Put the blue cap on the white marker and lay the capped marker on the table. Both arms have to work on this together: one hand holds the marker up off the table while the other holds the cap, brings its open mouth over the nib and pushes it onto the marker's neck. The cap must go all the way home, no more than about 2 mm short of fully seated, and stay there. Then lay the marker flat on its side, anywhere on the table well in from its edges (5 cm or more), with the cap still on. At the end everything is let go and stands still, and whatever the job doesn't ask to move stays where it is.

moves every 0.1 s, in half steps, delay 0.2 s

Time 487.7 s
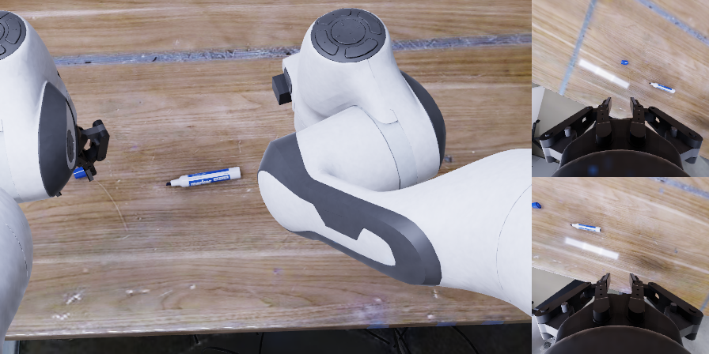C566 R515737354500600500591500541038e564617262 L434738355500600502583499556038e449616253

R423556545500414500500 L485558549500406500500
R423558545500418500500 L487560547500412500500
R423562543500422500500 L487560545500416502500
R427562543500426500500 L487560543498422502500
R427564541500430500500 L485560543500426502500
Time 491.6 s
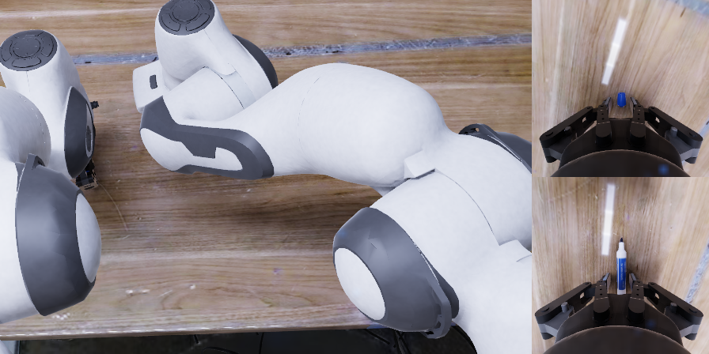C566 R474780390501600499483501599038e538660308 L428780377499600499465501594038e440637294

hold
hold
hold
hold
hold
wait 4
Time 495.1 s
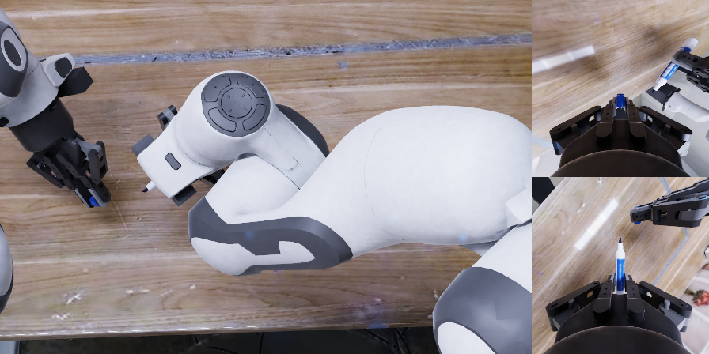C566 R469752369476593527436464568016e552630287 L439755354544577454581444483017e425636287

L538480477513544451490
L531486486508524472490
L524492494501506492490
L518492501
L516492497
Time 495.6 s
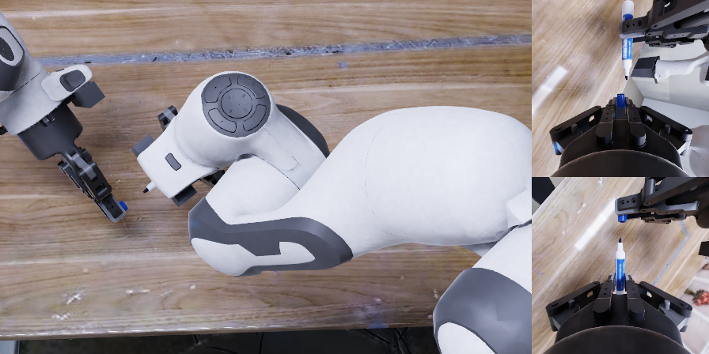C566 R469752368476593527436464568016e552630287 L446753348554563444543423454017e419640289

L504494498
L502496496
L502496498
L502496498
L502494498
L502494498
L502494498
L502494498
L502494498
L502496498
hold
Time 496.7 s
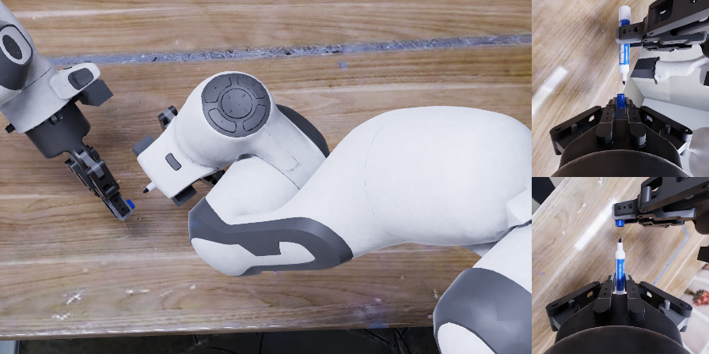C566 R469752368476593527436464568016e552630287 L449752349553564444544423454017e420640289

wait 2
L504498502
L508496507
L515496513
L519496517
L519498517
L517500517
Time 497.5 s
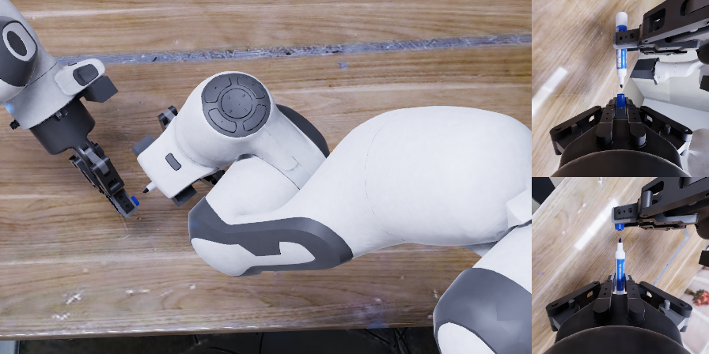C566 R469752368476593527436464568016e552630287 L451751350553564444544423453017e420639289

L515500517
L515500517
L519500519
L523500522
L528500526
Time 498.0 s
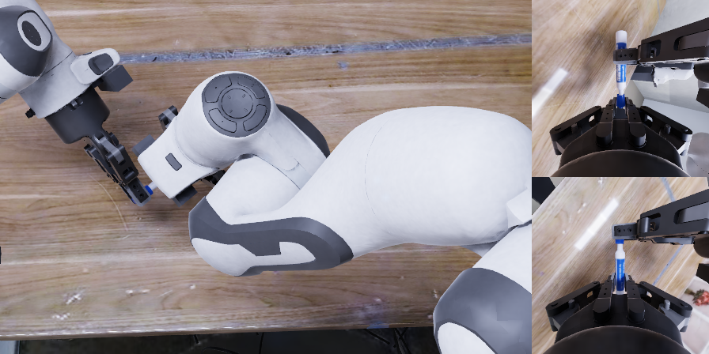C566 R470752369476593527436464568017e552630287 L455751354553564444544423454017e421641292

R494500498 L532500530
R489500491 L534500532
R483500487 L536500535
R479500483 L532500530
R475500480 L528500526
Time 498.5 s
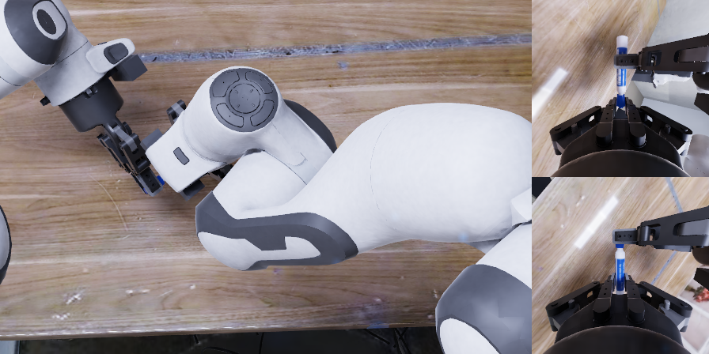C566 R473752371477593528437464569017e553630287 L459751357552563442544423454017e422644295

R475500480 L523500522
R475500480 L521500521504496498490
R475500480 L511500511504496498490
R475500478 L502500502504496498490
R475500480 L491500491504496498490
R481502485 L485500487
R489502491 L487500487
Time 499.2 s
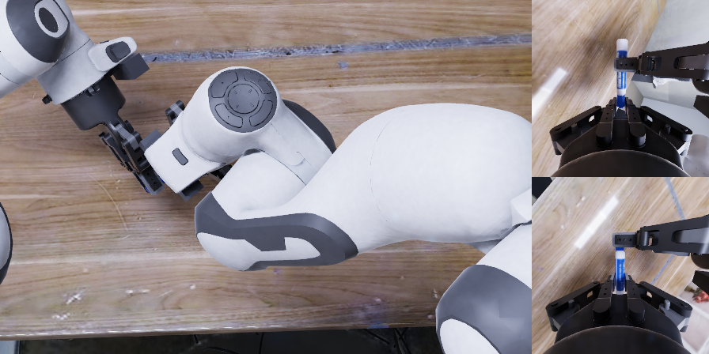C566 R472751371477593527436464568017e553630287 L459751358552563442544423454017e422645295

R496502496 L487502489
L492502493
L494502496
R504500504 L496502498
R504500504 L496502498
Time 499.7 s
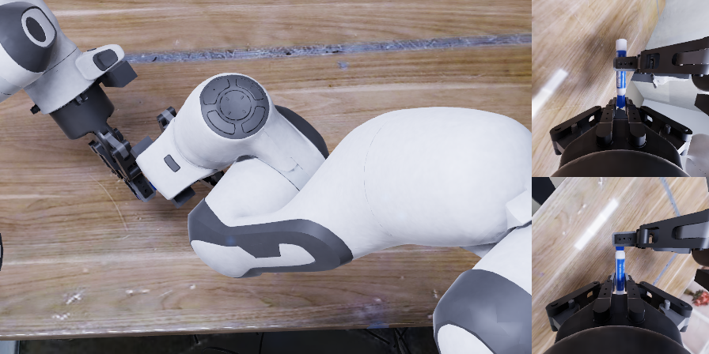C566 R469751368476593527436464568017e552630287 L456751355553564444544423454017e421642293

R504500504 L496502498
R504500504 L496502498
R504500504 L496500498
R504500504 L496500498
R504500504 L496500498500500500540
R504500504 L496500498500500500540
R504500504 L490494503500500500540
L491484513500500500540
R499510492496500498490 L476466534500502500540
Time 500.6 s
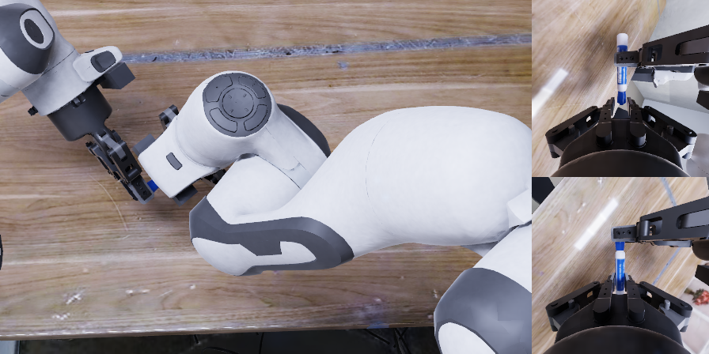C566 R470751369476593527437464568017e552630287 L455751354553564444544423454030e421642293

R507520490494500494490 L461456549500500500540
R515544485485500487490 L439450572498500500534
R519560479477500478490 L430450581498500498526
R515574481472500474490 L434462582498502498518
R511574487472500474490 L445476572498500500510
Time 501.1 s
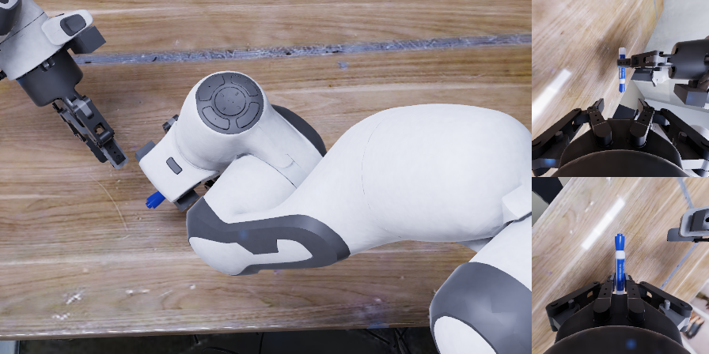C566 R472758366483597519434474571017e551632289 L445742365553565445544424453071e419646295

R507568492477500480490 L465490548
R504558498485500487490 L480496533
R502544500494500494490 L493496512
R500536500 L500496506
R500522502
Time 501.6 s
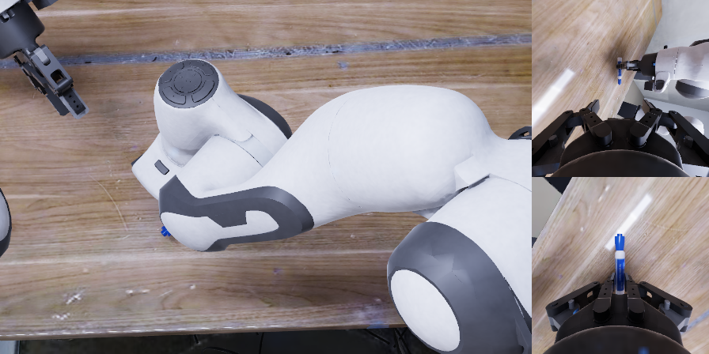C566 R475775362500600500432500573017e546642299 L433738378553564444544423454085e416661304

R502516502
R502506504
hold
hold
hold
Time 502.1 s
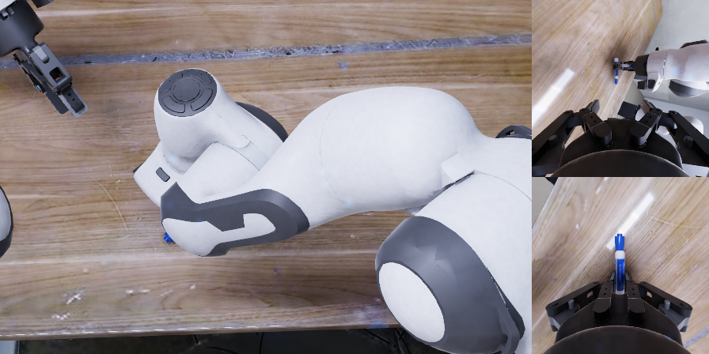C566 R475780362501600499432501573017e545645301 L433737378553564444544423454085e416662304

hold
hold
hold
R498500500500500500540
R500500500500500500540
R500494500500500500540
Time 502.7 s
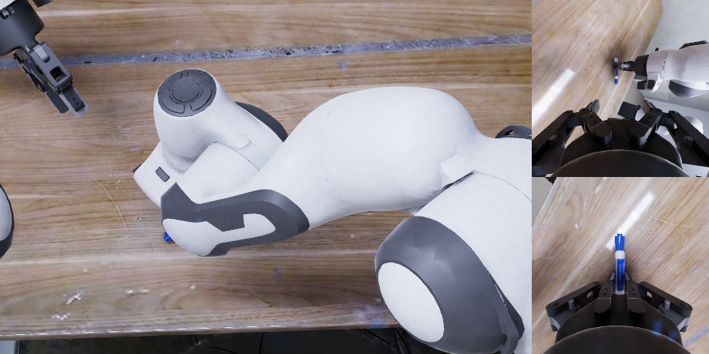C566 R475780362501600500432501573017e545645301 L433737378553564444544423454085e417662305

R500486500500500500540
R500466500500500500540
R502452496500500500540
R502432494498500500534
R504422494498500500525
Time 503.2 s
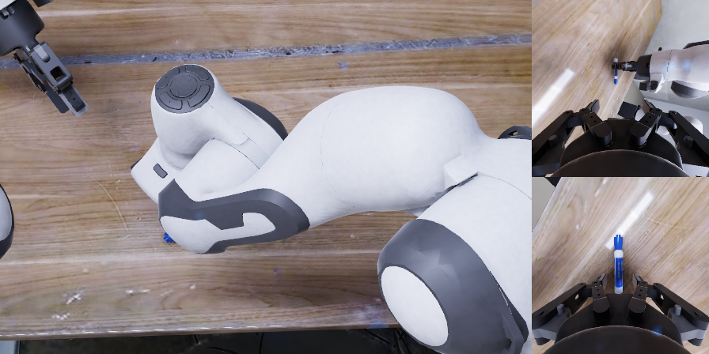C566 R475776363501600501432500573055e545643299 L434737378553564444544423454085e417662305

R502434496498500502517
R502456496498500502509
R502488494
R502498496
hold
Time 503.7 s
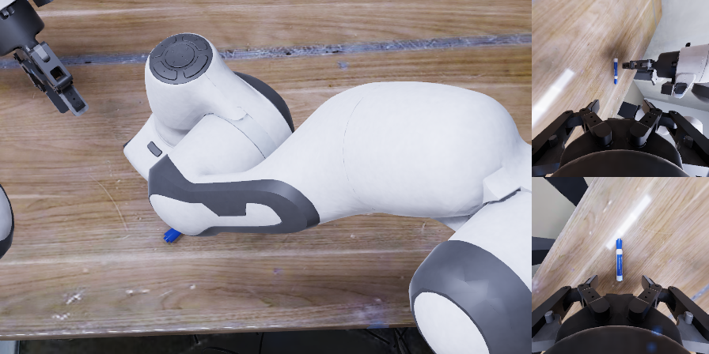C566 R475761363501600501432500574085e549636294 L434737378553564444544423454085e417662305

hold
hold
hold
hold
hold
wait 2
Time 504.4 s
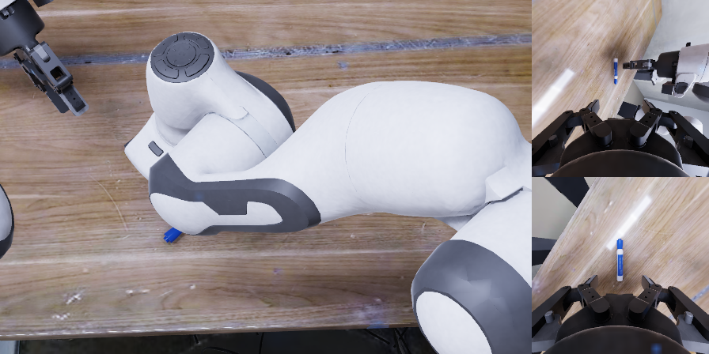C566 R475761363500600500432500574085e549636294 L434737378553564444544423454085e417662305

hold
hold
hold
hold
hold
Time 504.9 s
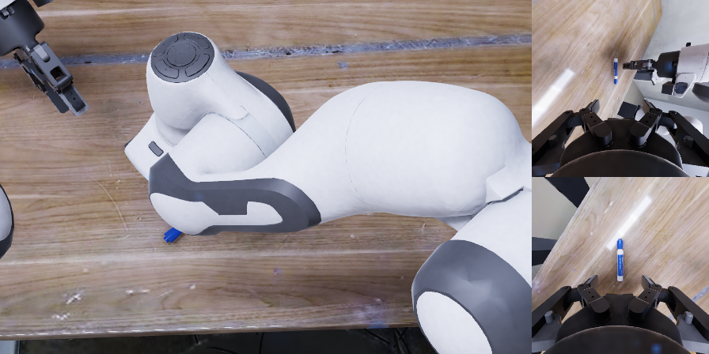C566 R475761362500600500432500573085e549636294 L434737378553564444544423454085e417662305

hold
hold
hold
hold
hold
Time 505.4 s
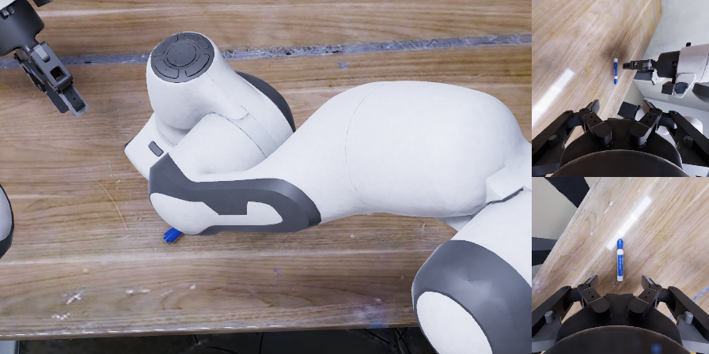C566 R475761362500600500432500573085e549636294 L434737378553564444544423454085e417662305

done
